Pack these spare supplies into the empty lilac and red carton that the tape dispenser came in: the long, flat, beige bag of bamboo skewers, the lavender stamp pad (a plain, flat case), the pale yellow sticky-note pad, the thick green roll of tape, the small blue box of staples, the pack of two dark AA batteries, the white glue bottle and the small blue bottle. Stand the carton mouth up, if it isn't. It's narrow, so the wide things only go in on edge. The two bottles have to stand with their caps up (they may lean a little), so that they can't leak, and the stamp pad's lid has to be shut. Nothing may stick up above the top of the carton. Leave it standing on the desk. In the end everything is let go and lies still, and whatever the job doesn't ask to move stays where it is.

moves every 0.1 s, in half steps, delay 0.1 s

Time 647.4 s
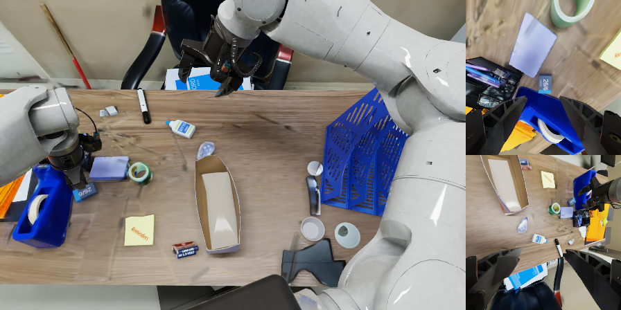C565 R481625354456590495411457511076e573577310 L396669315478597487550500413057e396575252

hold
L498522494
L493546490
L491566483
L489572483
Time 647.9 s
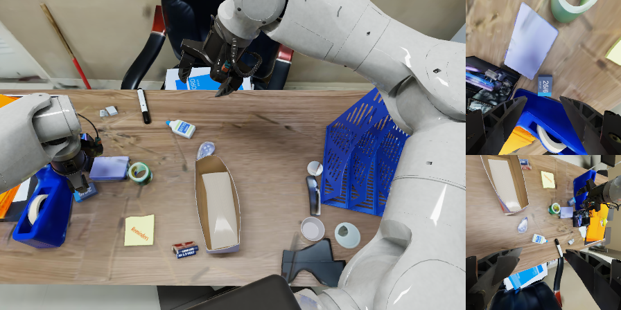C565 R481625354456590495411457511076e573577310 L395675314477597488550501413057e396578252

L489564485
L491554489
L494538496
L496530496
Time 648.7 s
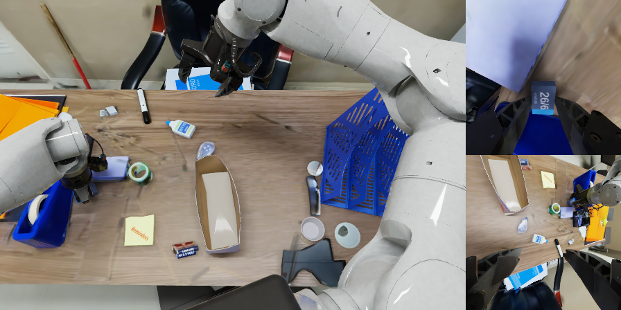C565 R481625354456590495411457511076e573577310 L392690311478597487550500413035e395586253

L502500502500500500466
L502500500500500500466
L506464502
L508430504
L525400511510502503490
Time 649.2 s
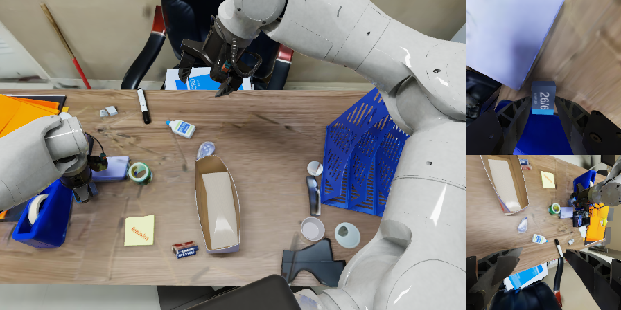C565 R481625354456590495411457511076e573577310 L393686311478597486550499413035e394584252

L546392509518504503490
L582404507530512502490
L602418506540516504490
L618432497540518500490
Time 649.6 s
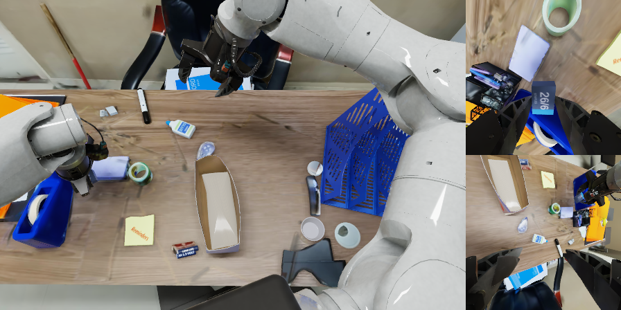C565 R481625354456590495411457511076e573577310 L404667313475597503547515413035e392573244

L613436494536518500490
L611442492532518498490e527424484
L617446493526522494490
L623460493517522487490
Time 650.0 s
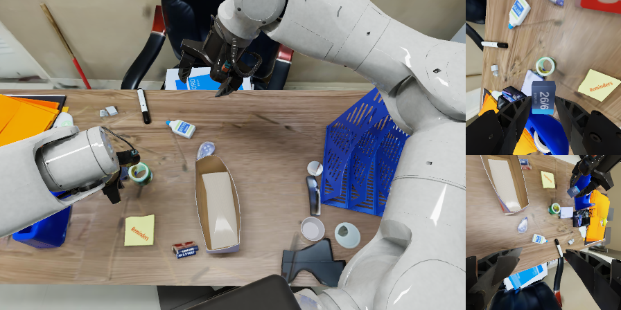C565 R481625354456590495411457511076e573577310 L428655313480593530538536415035e395559240

L630468495509522482490e517484517
L630482495497522482490e538474540
L628488497487522483490
L626498499477520485490
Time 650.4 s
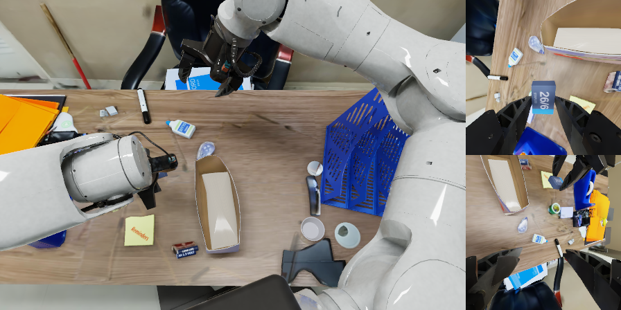C565 R481625354456590495411457511076e573577310 L454650311496594533529533410035e401555245

L626506499471518486490
L612510500469514490490
L598512500470512494490e596484566
L572510502478508497490e588480545
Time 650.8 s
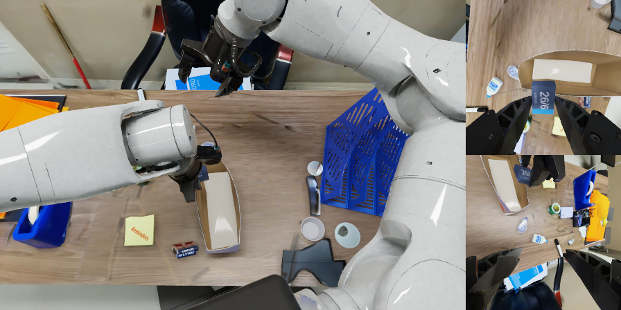C565 R481625354456590495411457511076e573577310 L479652309508599511520510402035e415553259

L546508507484504501490
L520504507492502502490
L506502504
hold
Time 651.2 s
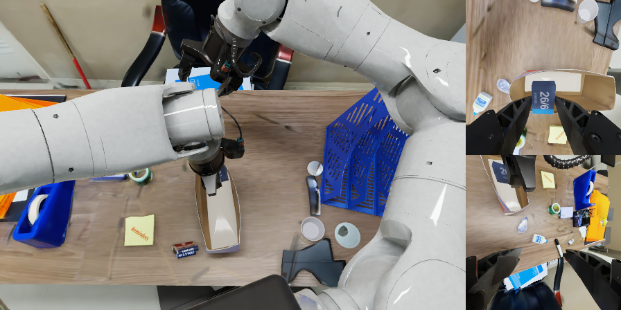C565 R481625354456590495411457511076e573577310 L487653310509600501516500401035e426551266

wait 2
L500522500
L500546500
L500570496
L500582494e519530525
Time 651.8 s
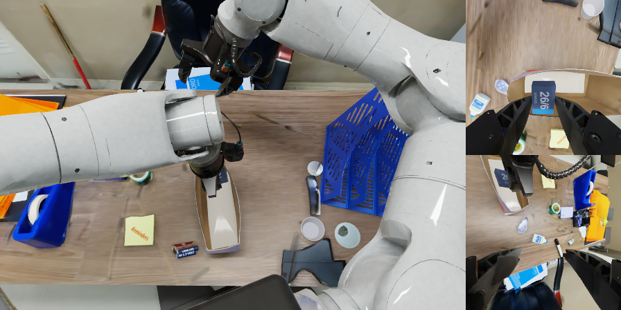C565 R481625354456590495411457511076e573576310 L487659310509600502516501401035e427554268

Re500484496 L500588492e522534527
Re500480496 L496588496
R502498502 L498574496
L500558496
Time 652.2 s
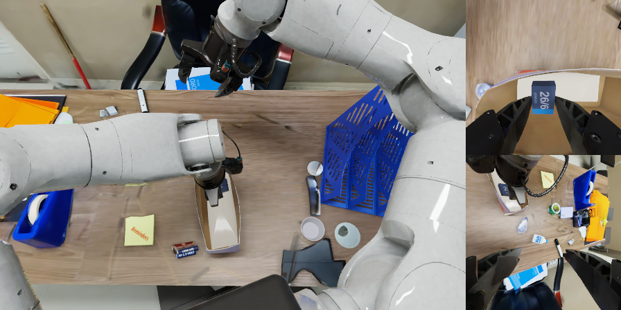C565 R481625354456590495411457512076e573574310 L487674310509600502516501401035e429561273

L500538498
L500526498
L500514500500502500514
L500506500500502500512e508496500
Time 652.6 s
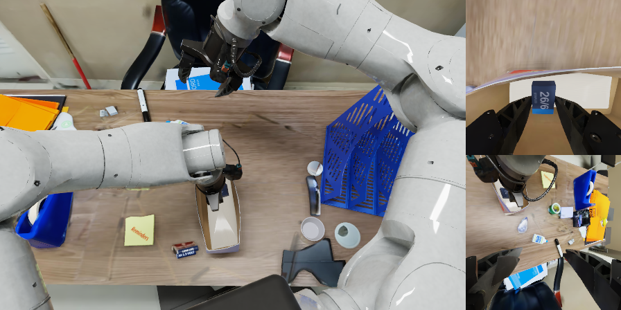C565 R481625354456590495410457511076e573574310 L487683309509600501516500401035e430567275

L500500500500500500511
hold
hold
hold
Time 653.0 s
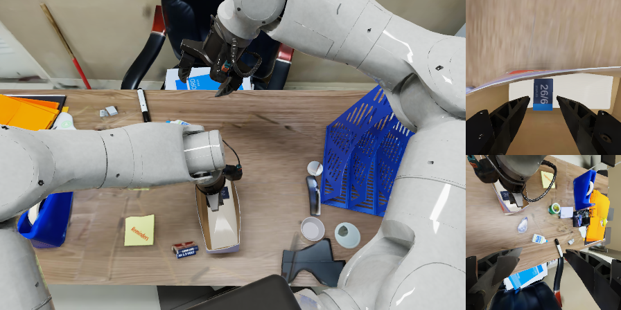C565 R481625354456590495411457511076e573574310 L487683309509600501515500401046e431565275

hold
L500464500
L500426500
Re500486496 L504388504
Re500484496 L502370504
R504498502 L477382511504496496505
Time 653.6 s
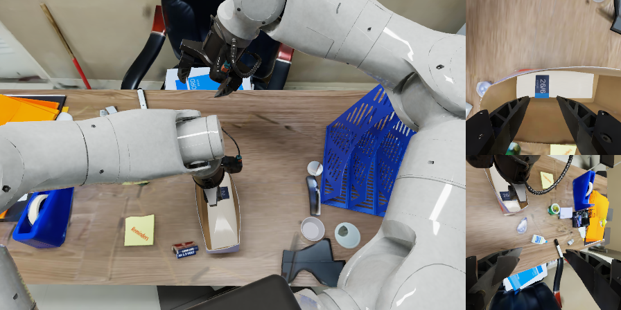C565 R481625354456590495411457511076e573573310 L487668309508600500516499401046e429557270

L453404515504492496505
L411460521502486494514
L382504527505480490512
R496504468500514494500 L366528522501476490517
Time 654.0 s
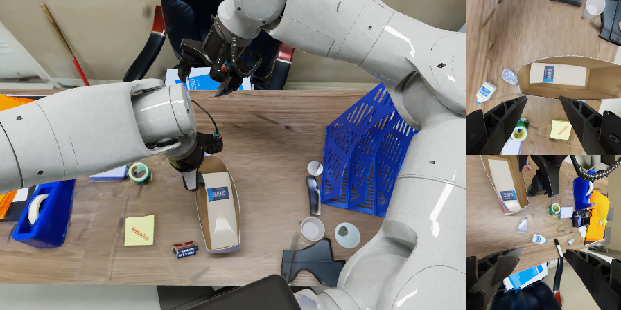C565 R481625354456590495411457511076e573572309 L474653313513599504523501403058e420548260

R490508437501530490500 L371530521501478490512
R484510401501538486495 L370528525503478490512
R484514387499546482495 L368526525503476490507e428548458
R479522377497544482493 L382524523502478492500e438550464
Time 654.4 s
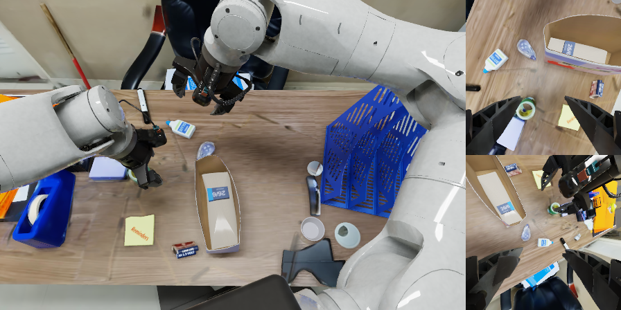C565 R479627340464593505413464535073e574569308 L448658318519598508537501407076e406553252

R479530379495544482495 L399524520502480492500
R481544383493544484494 L427518516502488494500
R480550387493542484500 L441514511502490496500
R480560389491540485495 L472506504
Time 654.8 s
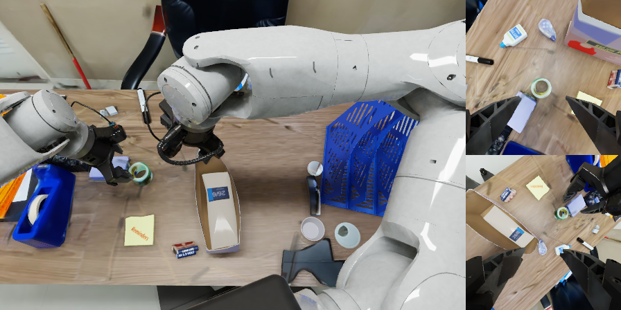C565 R475634317479597512429476566066e566564309 L429662322522597513548500412077e398560246

R480568391491538487500 L488504499
R486576397491538485500e390394458
R491582405495548484500e373400451
R496600398493556482500e364446464
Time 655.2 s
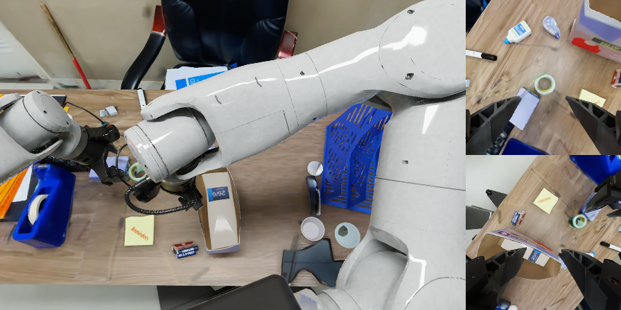C565 R470644297486599506443487581062e551558309 L427662322523597513549500413077e397561246

R498616390491562479500e352470463
R502618394491560477500e350480457
R506614402493556478500e354488454
R508592428497544482500e382494455
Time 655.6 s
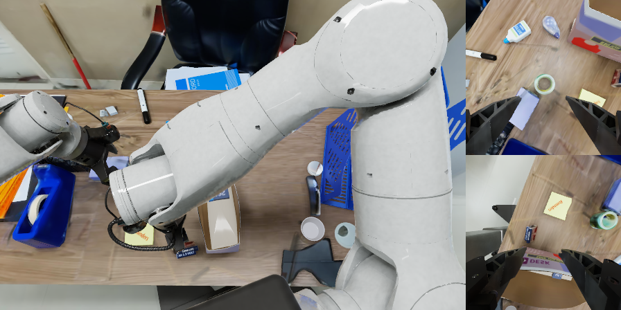C565 R467658281493600500466497594062e533552304 L427663322523597513549500413077e397561246

R509566452501530488500e416500465
R503528482502510494500
R500506498
hold
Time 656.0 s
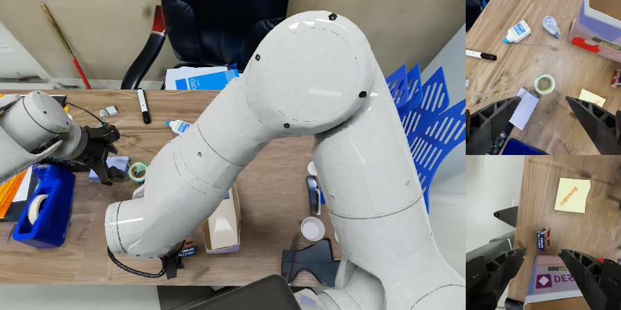C565 R467669272500600500483500599062e519552298 L427663322523597513549500413077e397561246

hold
hold
R502524500
R502546500
R504566496
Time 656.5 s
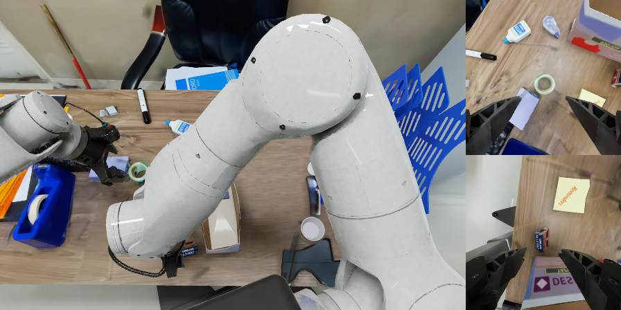C565 R467670273500600501483499599062e518552298 L427663322523597513549500413077e397561246

R504576494
R506568494
R504558494
R502542496e493544516
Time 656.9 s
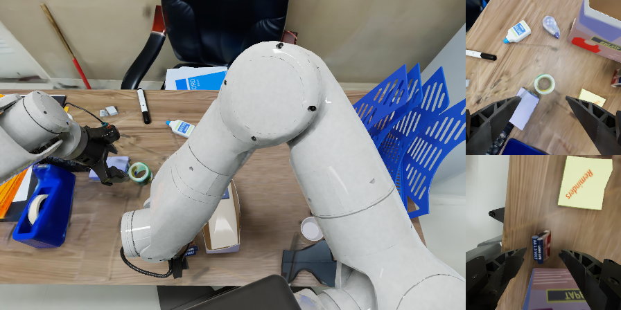C565 R468685273500600501483499599062e512562300 L427663322523597513549500413077e397561246

R502534494e499540516
R500518492496500500460
R500506496498500500460
R500502498498502500460
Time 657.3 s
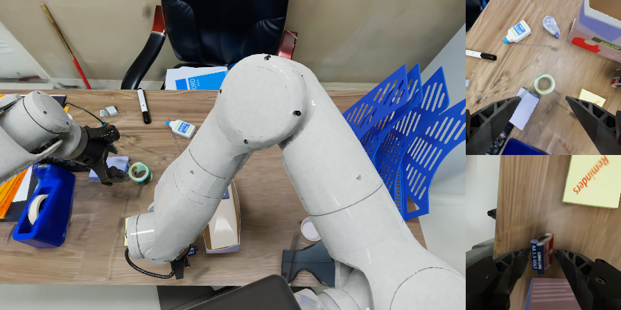C565 R468690272500600500483500598042e511568302 L427663322523597513549500413077e397561246

R500500498498502500465
R500500498500500500465
R500500498500500500465
R500468498
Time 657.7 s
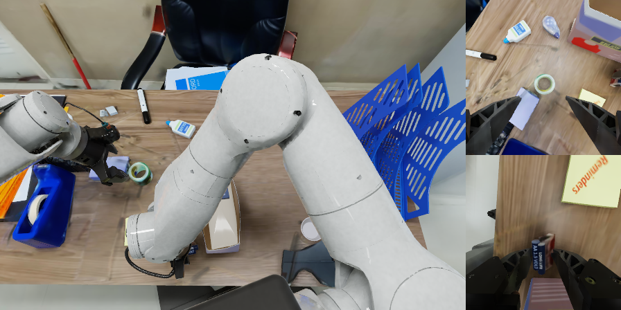C565 R468690273500600500483500599036e512567302 L427663322523597513549500413077e397561246

R500434496
R494396504
R494378506
R470386534505500514490
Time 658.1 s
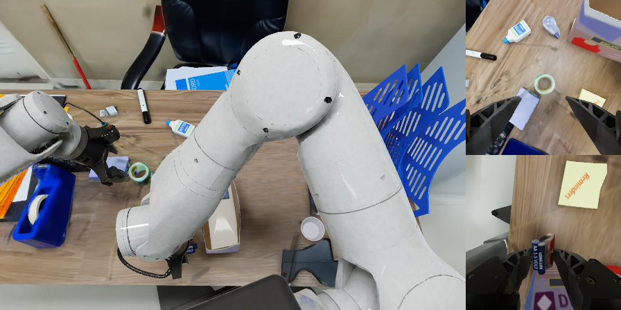C565 R468676272502600500483501599036e517559301 L427663322523597513549500413077e397561246

R451402559511500523490
R439428583514502527490
R430450596514500531490
R442460605514502529490
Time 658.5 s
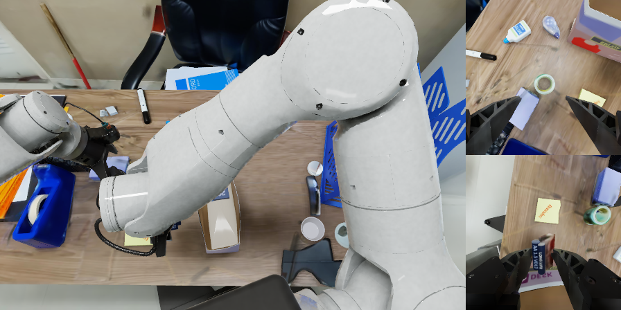C565 R458658286486599508483489598036e528550301 L427663322523597513549500413077e397561246

R458464608515504525490e539502512
R517478593508504506490
R572488580501504490490
R605500548491504479490
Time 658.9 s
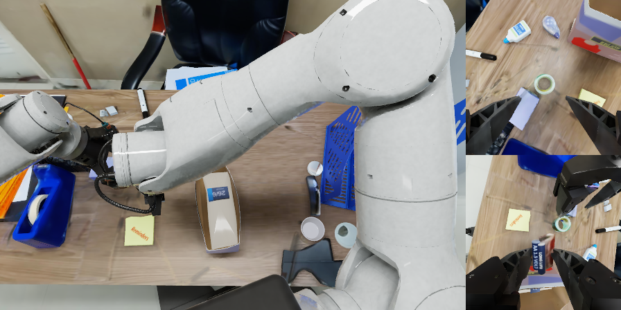C565 R456653306476596516485480597036e537550303 L427663322523597513549500413077e397561246

R621510519484504473490e554482493
R612514500481502475490e541480488
R598512502485502479490
R572510498487502485490
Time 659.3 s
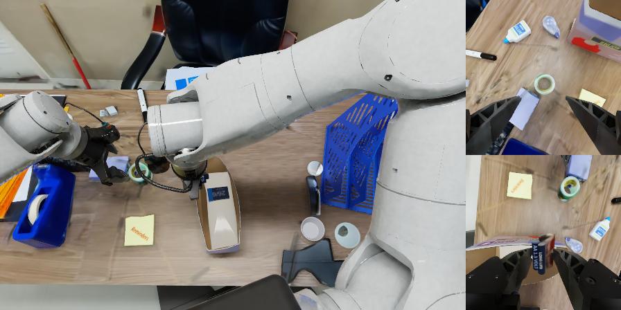C565 R478655309493600505484494598036e547547303 L427663322523597513549500413077e397561246

R552508497491502489490
R526502499496500494490e495480486
R508500498e489480485
hold
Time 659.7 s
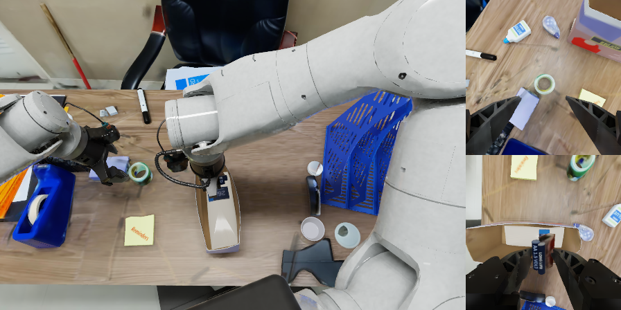C565 R487656309500600500484500599036e550546302 L427663322523597513549500413077e397561246

hold
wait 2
R500522500
R500542500
R504566496
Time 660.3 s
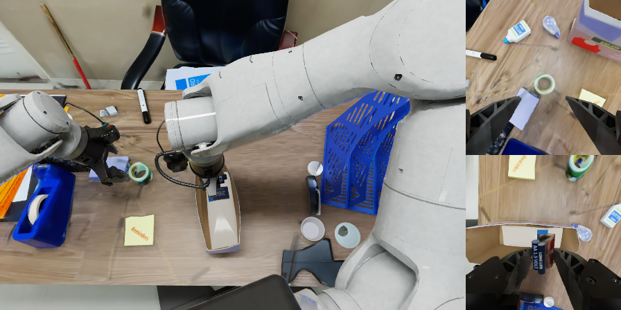C565 R487658309500600501484499599036e548546302 L427663322523597513549500413077e397561246

R502578496e457524516
R504586494e451530515 L508522502
R506582498 L516544503
R504568496 L520564503
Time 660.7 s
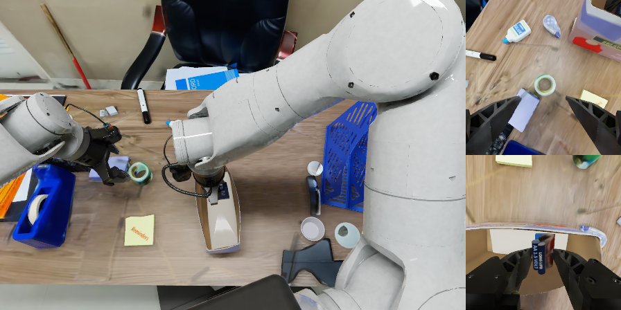C565 R487673310499600501484499599036e542551305 L428665322522596514549501413077e397563247

R504552494 L522570505
R502536496 L518564505
R502526496 L514554505e501542522
R500514498498498500514 L508540506e499536514
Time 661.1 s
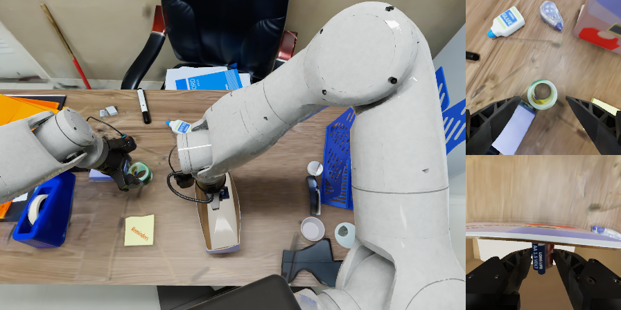C565 R487682309500600500484500599036e538557308 L431678323523597513549500413077e398569252

R500506498498498500513 L508530504
R500502498500500500511 L502514504500500500460
Re492496498 L502504502500500500460
R500502496e492496498 L500500502500500500460
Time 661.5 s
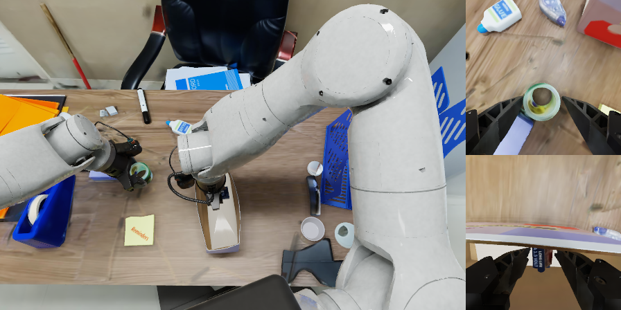C565 R487683309500600500484500599048e538558308 L432683324523596513549500413060e398573254

R502502500 L500500502500500500460
L500500502500500502460
L500500502500500502460
R500468498
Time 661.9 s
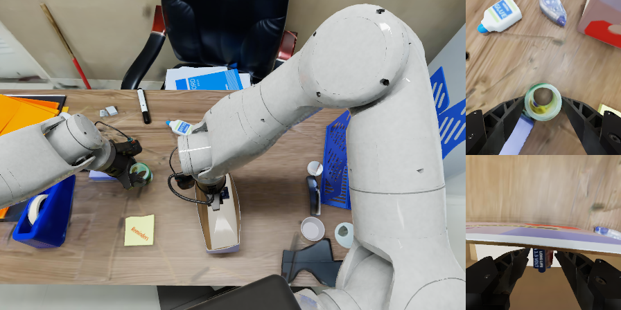C565 R487683309500600500484500599048e537557307 L433683324523597513549500413056e398573254

R500436498
R496400504
R496384504
R491376514502502504500 L494466498
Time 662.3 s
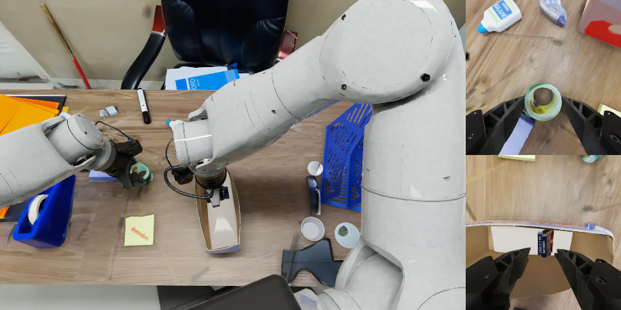C565 R488670308501600499484501599048e541549304 L433683324523597513549500413056e398573254

R489378521502504504500 L490430495
R472410563501518512508 L507396490502502500490
R456442600503530520508e508492492 L523382481502506500490e485454451
R455478614501536522511e493514512 L560392467502512498490e489464455
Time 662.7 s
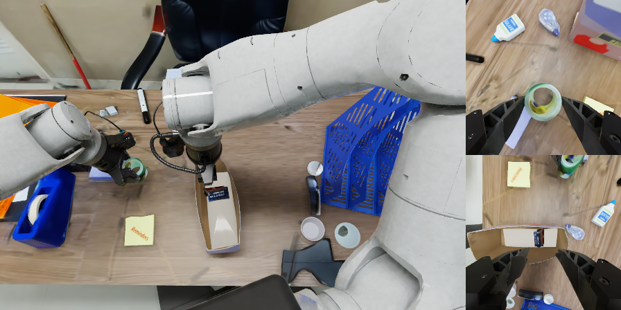C565 R484649316495600499492501600053e548541298 L433669322522597512548500412056e397566249

R457498616501536520507 L586408461502514498490
R460528610501536518509 L605424448500518498490
R462548604503534518506 L605430448502518498490
R467570592503530516500 L609446444502520500490
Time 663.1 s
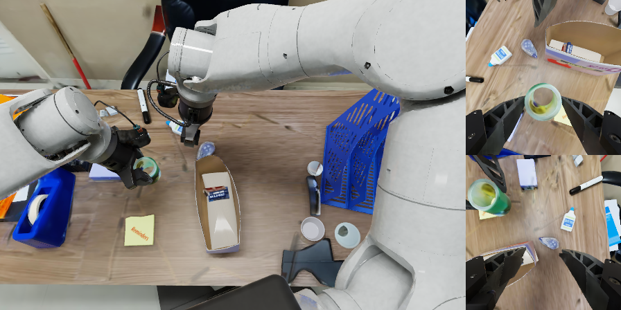C565 R474649339480598504517499598065e545547302 L449651313524597510540499408056e397559244

R469578586503528514500 L613458442502520500490
R474578569501522512500 L618482441500520500490
R479570559501518510500 L618498441500522500490
R484554541500514506500 L603514442500520500490
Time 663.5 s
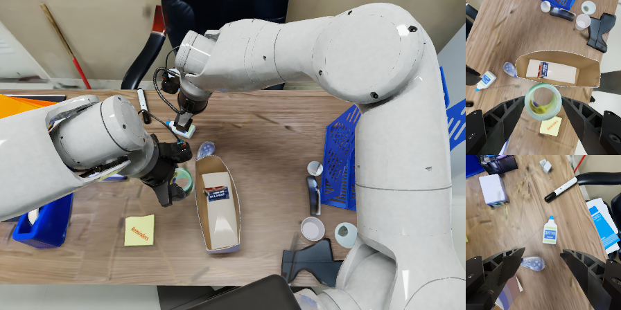C565 R468663357471595512535499594067e541560309 L472644302525597508528500404056e402554246

R488542529500512504500e493548516 L591520447500516500490
R491522514500506504500e503530510 L568520460498512500490e542482532
R498510500 L552514471498510500490e545472523
L519508489
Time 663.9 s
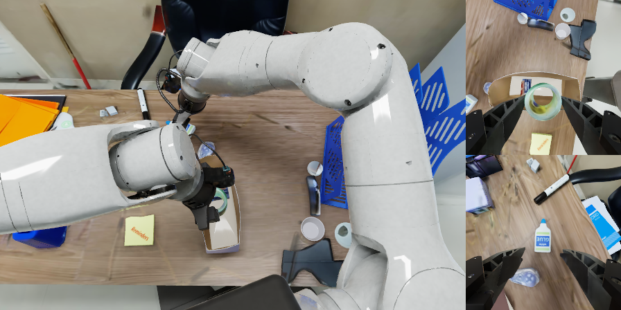C565 R466669362469594514541500591067e539568312 L490648293526596504518500402056e409553254

L504502494
hold
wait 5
L500524500
L500548500
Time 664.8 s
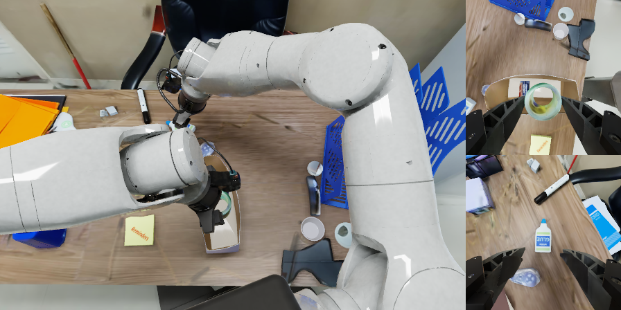C565 R466670362469594514541501591067e539568312 L491649292525597505517500401056e411552256

L498576496
L500586494e514532535
L498592492e516538537
L496592496
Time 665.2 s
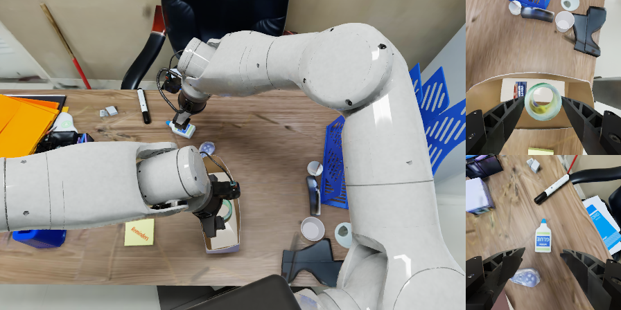C565 R466670362469594514541501591067e539568312 L491663292526597505517501401056e413558261

L498576496
L500560496
L500540500
L498530500
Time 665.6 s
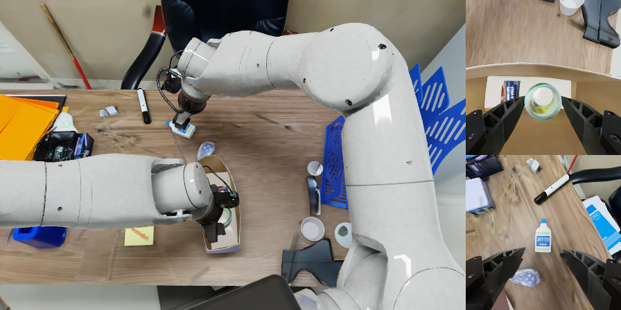C565 R466670362469594514541501591067e539568312 L491677291525597504517500401056e415566267

L500516502500502500514
L500506502500502500511
L502500502500500500509
hold
